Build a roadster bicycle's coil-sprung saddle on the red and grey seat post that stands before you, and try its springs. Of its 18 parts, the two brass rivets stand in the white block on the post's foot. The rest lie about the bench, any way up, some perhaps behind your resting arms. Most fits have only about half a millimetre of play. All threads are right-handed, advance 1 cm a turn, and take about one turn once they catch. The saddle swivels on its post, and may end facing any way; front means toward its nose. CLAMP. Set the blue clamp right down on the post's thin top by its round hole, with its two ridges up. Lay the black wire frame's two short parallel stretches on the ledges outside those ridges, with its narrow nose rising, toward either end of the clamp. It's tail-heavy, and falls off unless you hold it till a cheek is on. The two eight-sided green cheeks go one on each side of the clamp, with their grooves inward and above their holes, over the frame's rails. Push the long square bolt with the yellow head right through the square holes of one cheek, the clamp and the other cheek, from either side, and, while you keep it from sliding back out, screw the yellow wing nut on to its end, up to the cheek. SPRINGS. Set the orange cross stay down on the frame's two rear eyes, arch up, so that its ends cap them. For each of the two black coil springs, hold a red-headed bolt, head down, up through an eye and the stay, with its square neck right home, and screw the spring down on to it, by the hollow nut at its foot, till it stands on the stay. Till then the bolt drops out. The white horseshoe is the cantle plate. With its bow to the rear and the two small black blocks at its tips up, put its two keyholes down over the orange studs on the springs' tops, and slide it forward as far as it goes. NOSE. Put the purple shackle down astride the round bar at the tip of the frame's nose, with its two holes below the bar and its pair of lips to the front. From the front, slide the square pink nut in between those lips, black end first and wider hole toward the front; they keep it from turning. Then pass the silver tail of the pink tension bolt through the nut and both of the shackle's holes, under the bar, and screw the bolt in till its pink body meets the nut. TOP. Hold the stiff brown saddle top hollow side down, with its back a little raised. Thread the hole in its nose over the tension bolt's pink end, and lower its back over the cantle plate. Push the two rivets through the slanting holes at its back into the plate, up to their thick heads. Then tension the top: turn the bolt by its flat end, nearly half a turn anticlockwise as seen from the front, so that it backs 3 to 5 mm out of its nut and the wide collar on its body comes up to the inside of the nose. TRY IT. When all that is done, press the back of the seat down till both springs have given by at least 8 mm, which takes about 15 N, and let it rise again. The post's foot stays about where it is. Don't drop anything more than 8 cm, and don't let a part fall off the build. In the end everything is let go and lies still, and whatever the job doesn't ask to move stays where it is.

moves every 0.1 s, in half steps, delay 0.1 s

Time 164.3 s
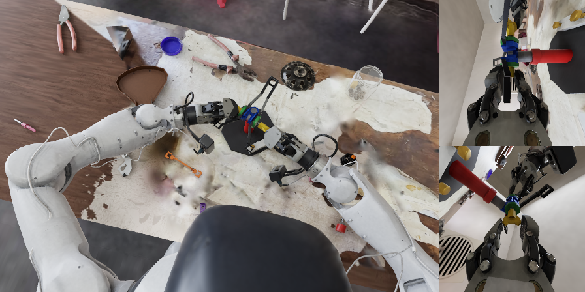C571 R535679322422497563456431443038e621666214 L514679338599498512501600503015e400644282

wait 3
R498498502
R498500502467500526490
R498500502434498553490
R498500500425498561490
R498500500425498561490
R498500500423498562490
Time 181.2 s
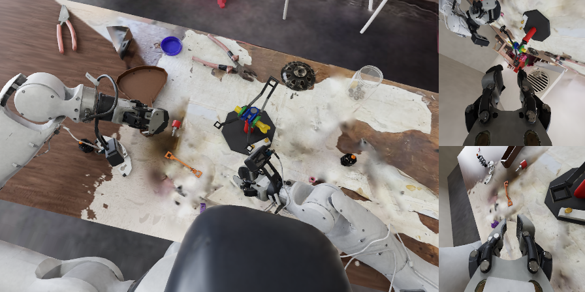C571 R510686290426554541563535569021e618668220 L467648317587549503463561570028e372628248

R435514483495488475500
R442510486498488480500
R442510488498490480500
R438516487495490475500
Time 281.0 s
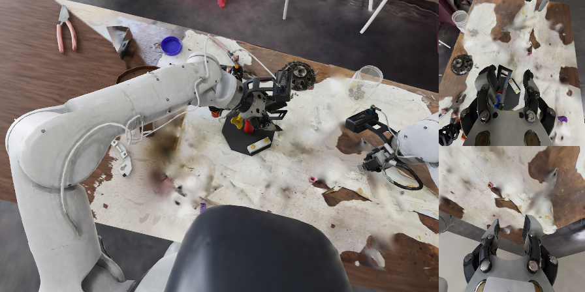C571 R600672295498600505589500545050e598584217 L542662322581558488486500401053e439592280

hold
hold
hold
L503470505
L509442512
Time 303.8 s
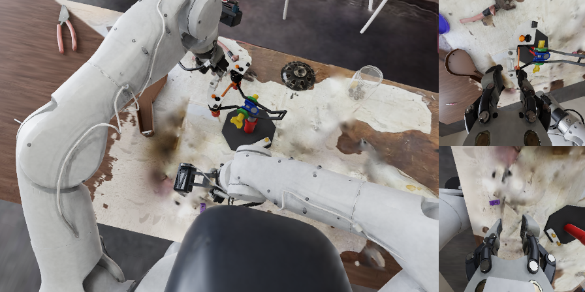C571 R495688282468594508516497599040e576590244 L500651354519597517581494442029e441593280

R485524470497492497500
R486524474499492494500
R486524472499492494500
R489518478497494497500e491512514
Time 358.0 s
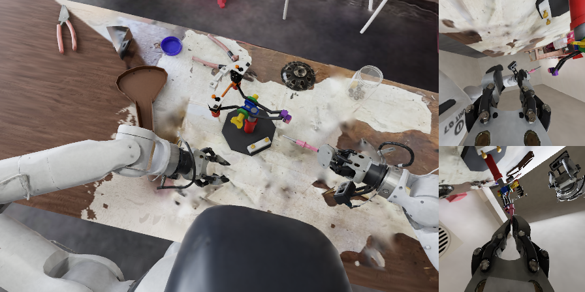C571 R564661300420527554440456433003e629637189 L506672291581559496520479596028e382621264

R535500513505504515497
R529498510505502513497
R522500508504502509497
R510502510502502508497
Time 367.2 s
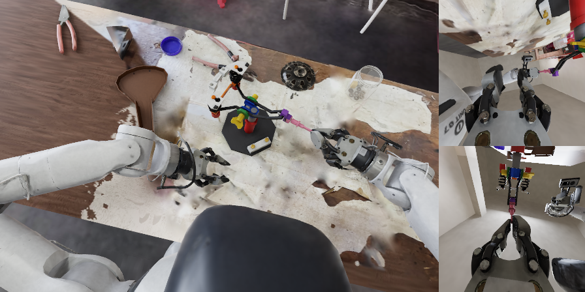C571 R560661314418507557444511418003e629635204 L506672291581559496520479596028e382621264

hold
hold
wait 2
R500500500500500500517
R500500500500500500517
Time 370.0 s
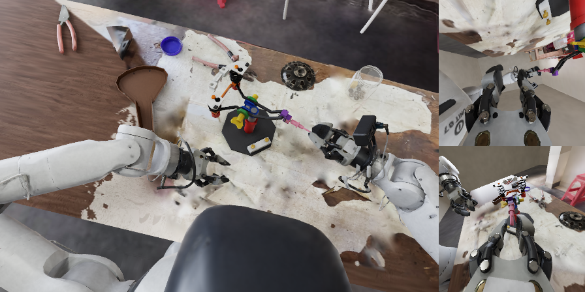C571 R560660314419510558559511580019e629638202 L506672291581559496520479596028e382621264

R497498497522496487495e501512496
R500498498504500499492e500512498
R502500500498500502493
R500500498500500500494
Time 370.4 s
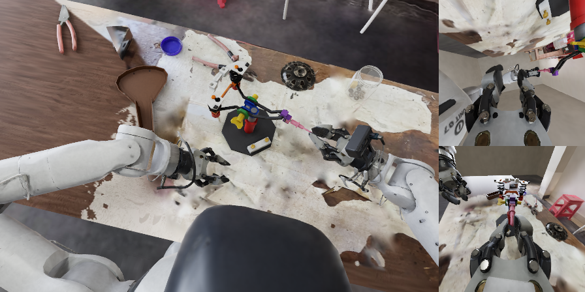C571 R560659314419509557557491582011e629640202 L506672291581559496520479596028e382621264

R500500500500500500495
R500500500500500500495
R500500500500500500495
R500500500500500500495
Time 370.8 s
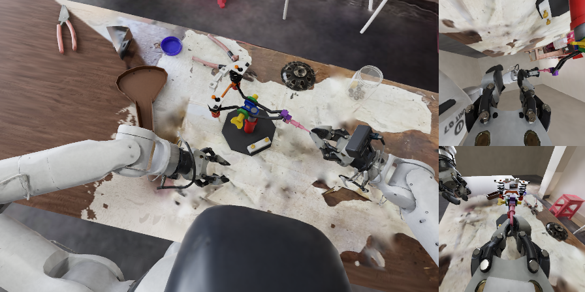C571 R560659314419509557557491582006e629640202 L506672291581559496520479596028e382621264

R500500500500500500495
R500500500463504526506
R500500500425508553500
R498500500413508562500
R498500500409508563500
R498500500404508566500
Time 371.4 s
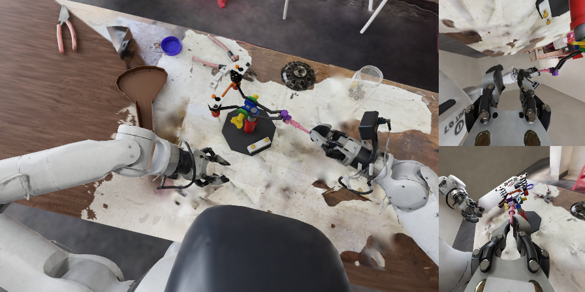C571 R560659314419509558552555565006e629639202 L506672291581559496520479596028e382621264

R496500501402508568500
R496500499404508568500
R498500498408508565500
R498500498415508561500e500514500
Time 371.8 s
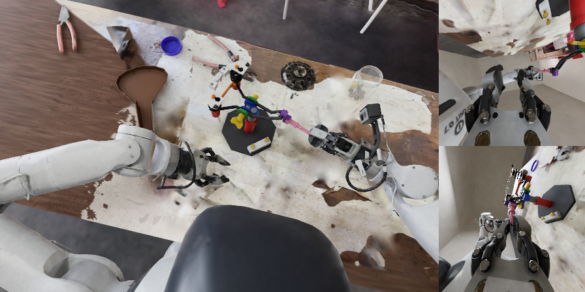C571 R560660315418509557520597513006e629639203 L506672291581559496520479596028e382621264

R496500501417508559500e500516500
R498500498415508561500
R498500498417508561500
R496502501417508559500
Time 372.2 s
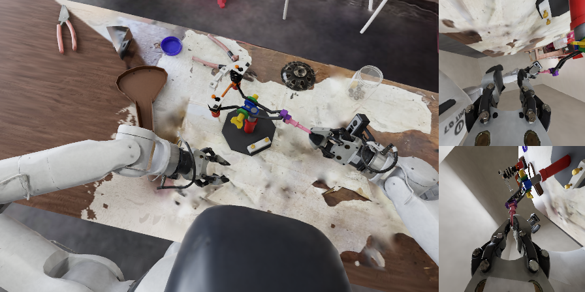C571 R560661315418508557475584452006e629641203 L506672291581559496520479596028e382621264

R500500500500500500500
R500500500500500500506
R498500498477502517500
R500504500489500506500
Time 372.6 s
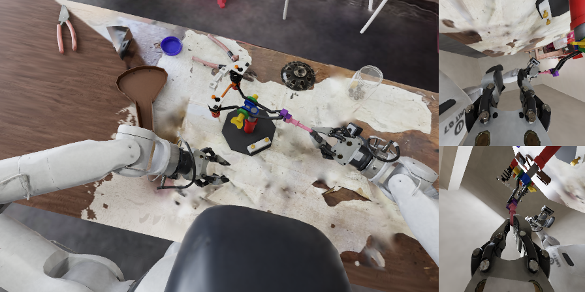C571 R560660315418507557461567436007e629641203 L506672291581559496520479596028e382621264

R500502500
hold
hold
hold
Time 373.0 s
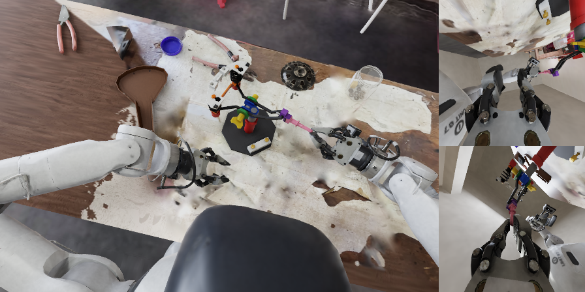C571 R560661315418508557461565435007e629641203 L506672291581559496520479596028e382621264

R498500498500500500518
R498500498500500500518
R500500500500500500512
hold
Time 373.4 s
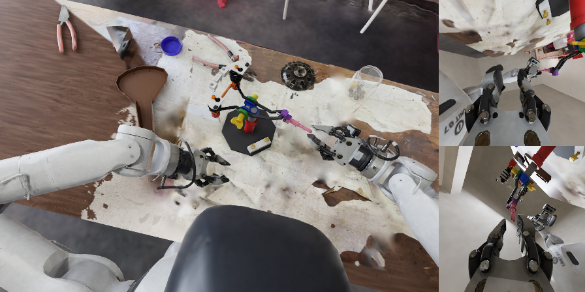C571 R560661315418508557461565434023e629641203 L506672291581559496520479596028e382621264

hold
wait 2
R509500494
R514498489
R516498488
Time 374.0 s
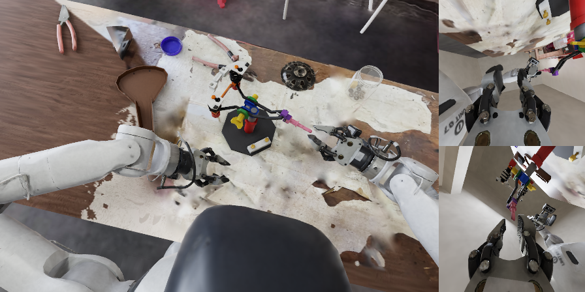C571 R561661314418508557461564434024e629641203 L506672291581559496520479596028e382621264

R507498492
R507498494
R509498492
R512498491
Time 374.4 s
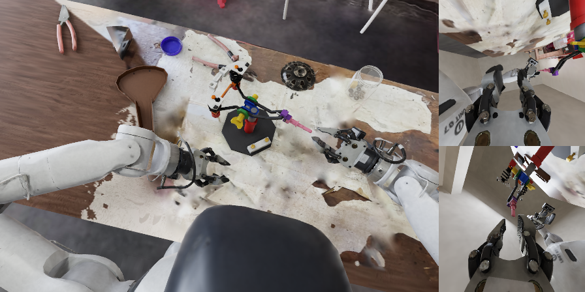C571 R563660313418508557461564434024e629641200 L506672291581559496520479596028e382621264

R512500491
R509500494
R503500497
hold
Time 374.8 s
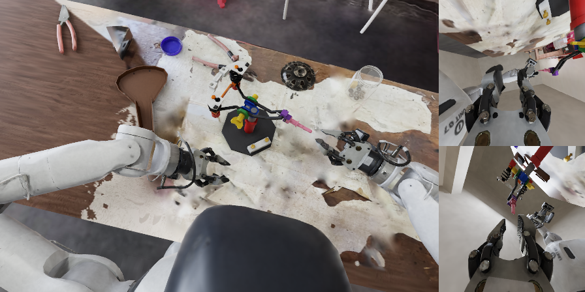C571 R565660311418508557461564434024e629641199 L506672291581559496520479596028e382621264

hold
hold
L479508519504508507540
L457514540509516512540
L454512553511516512539
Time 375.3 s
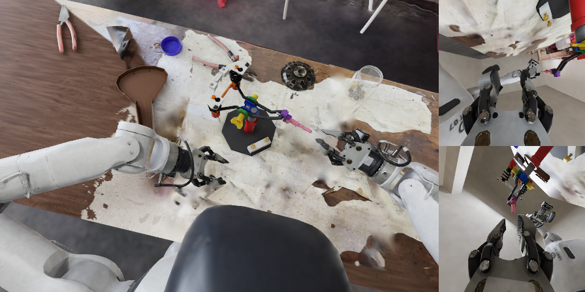C571 R565660311418508557461564435024e629641199 L503673292578562493525478594050e382621264

L454512553509516512521
L452512553509516514509
L454510553509514514500
L456508550509514514500
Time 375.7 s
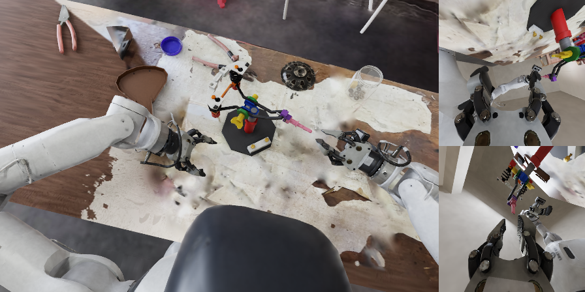C571 R565660311418508557461564435024e629641199 L493676302570570488540475588079e384619265

L452506553511516514500e519474512
L456504550509516512500e531436510
L452504551509516514500
L444504555512516518500
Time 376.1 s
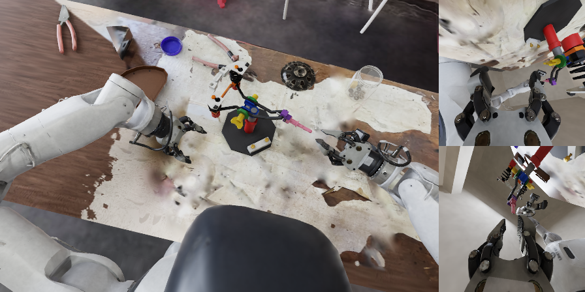C571 R565660311418508557461564435024e629641199 L484677311562577484554473580079e388613268

L446502553512514518500
L448502552510514516500e537462510
L448502554510516516500
L452502553511514514500
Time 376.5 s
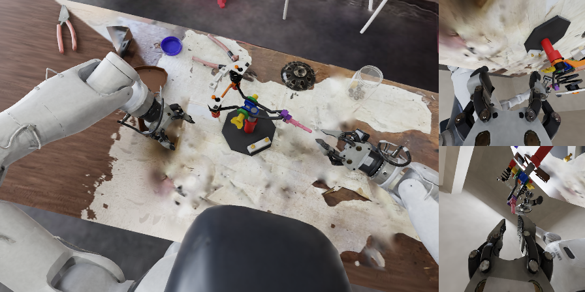C571 R565660311418508557461564434024e629641199 L474678321550585484567475570079e397602270

L453502549509514512500
L449506550509518514500e554464515
L451506549509516514500e561460516
L444504553512514518500
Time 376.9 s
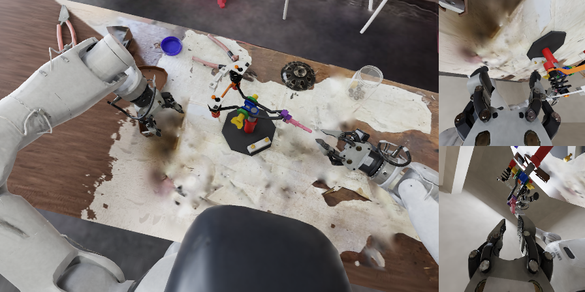C571 R565660311418508557461564434024e629641199 L465679331540590484577477559079e404599274

L444504555512516518500
L453508547509516514500
L455516547509516514500
L449524548510518516500e538510523
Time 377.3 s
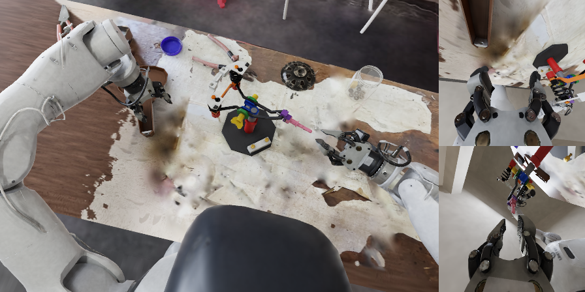C571 R565660311418508557461564434024e629641199 L454680341527595487586482547079e412597277

L456522542509516514500e533510520
L455530540510514516500
L457536540509516514500
L462538535507516515500
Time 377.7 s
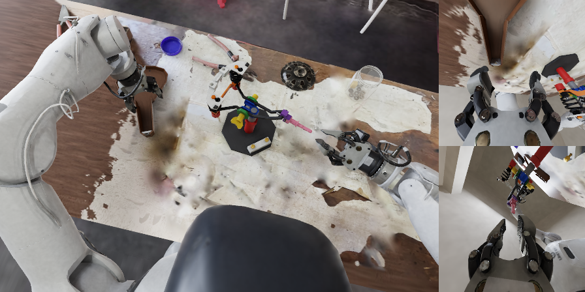C571 R565660311418508557461564434024e629641199 L446685350516598492593488534079e418599281

L476524520504508509500
L483520516503506505500
L479520519506508507500
L479522517504508507500
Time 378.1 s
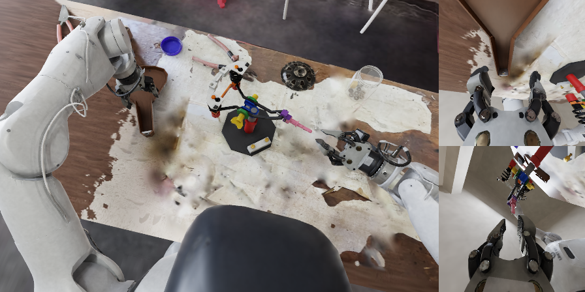C571 R565660311418508557461564434024e629641199 L441689354509600495596493527079e420602283

L485518514503506505500
L488514511503504505500
L490512508501504504500
L491510508501504504500
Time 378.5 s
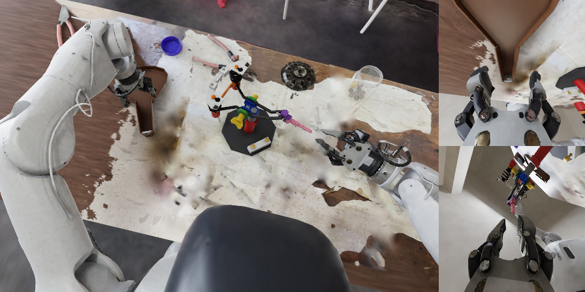C571 R565660311418508557461564434024e629641199 L438693357505600497597496523079e421604285

L489510506501504504500
L491510508
L491510508503502503500
L493508504
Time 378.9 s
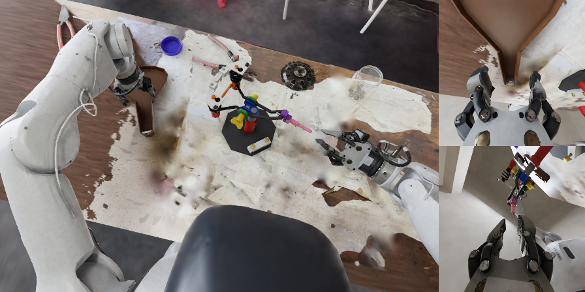C571 R565660311418508557461564434024e629641199 L436694359503600498598498520079e422606286

L498504500
hold
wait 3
L500522500
L500538500500502502500
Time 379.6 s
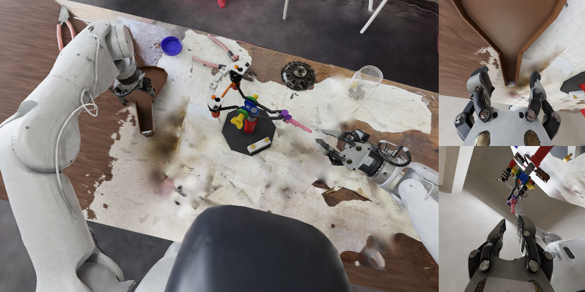C571 R565660311418508557461564434024e629641199 L436695359501600499598499520079e422606286

L502538498
L503530497
L503526497
L503524497
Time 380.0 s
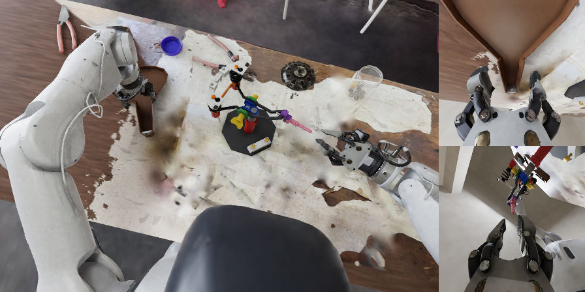C571 R565660311418508557461564434024e629641199 L436702359500600499598500519079e423609287

L502520498
L502510498
L502508500
L502510502
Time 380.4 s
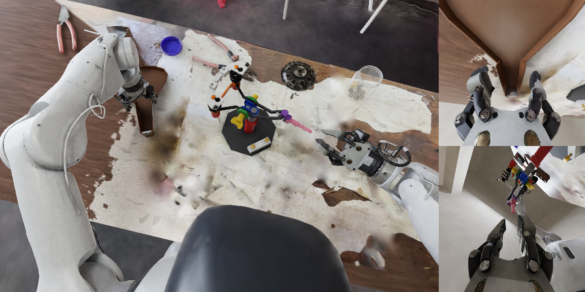C571 R565660311418508557461564434024e629641199 L436705359500600499598500519079e423611288

L502514500
L502512500
L502510500
L502506500500500500460
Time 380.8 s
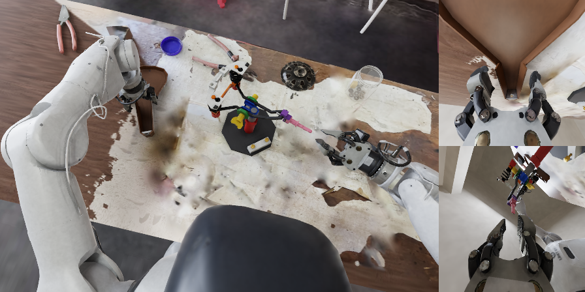C571 R565660311418508557461564434024e629641199 L436707359500600499598500519079e423612288

L502502500500500500460
L502500502500500500460
L502500500500500500460
L502500500500500500460
